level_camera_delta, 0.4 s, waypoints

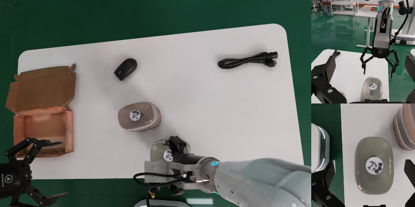R -78 675 -88, -48 87 -2, -2 2 100, 103. L -263 444 -72, 97 12 21, 21 -3 -98, 103. Camera 894, -15 98 14, 99 16 0

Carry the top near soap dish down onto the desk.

R499509514502498494500
